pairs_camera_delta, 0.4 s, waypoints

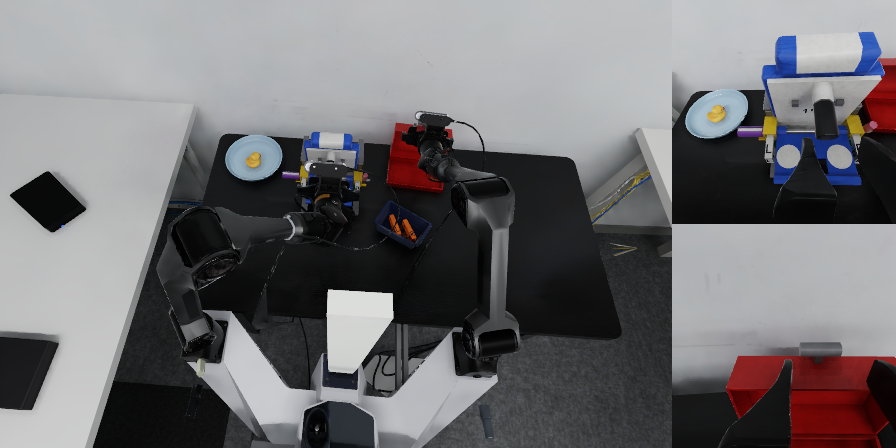R 266 -282 1097, 12 -63 77, 99 14 -4, 60. L -17 -109 910, 0 -51 86, 99 9 5, 42. Camera 988, 2 -46 -89

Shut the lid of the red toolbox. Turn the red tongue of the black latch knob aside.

R: position x=+5 y=-26 z=+28 rotation rx=-0.2 ry=+1.5 rz=-0.4 grip=-4 | L: position x=+1 y=-22 z=+30 rotation rx=+0.6 ry=+0.2 rz=+0.0 grip=-10
